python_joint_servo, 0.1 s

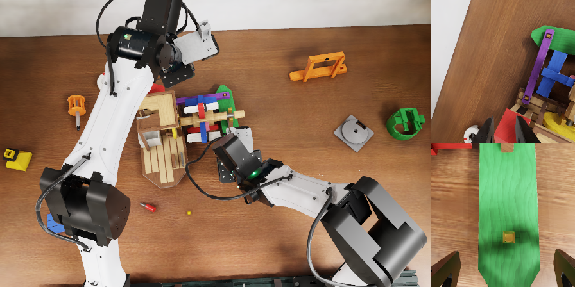R joints 40 102 49 -9 17 29, 324 -38 40, 52 6 -85, 12 -99 0, 68. L joints -19 117 120 -61 2 51, 483 86 249, 48 -21 -85, -84 -39 -38, 17. Camera 19 32 914, 37 -2 -93, -4 -100 0
right.servo_j([0.702, 1.783, 0.855, -0.153, 0.291, 0.515])
right.gripper.move(0.068)
left.servo_j([-0.325, 2.039, 2.092, -1.070, 0.041, 0.893])
left.gripper.move(0.017)

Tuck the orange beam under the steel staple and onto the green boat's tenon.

right.servo_j([0.706, 1.798, 0.857, -0.166, 0.293, 0.517])
left.gripper.move(0.018)
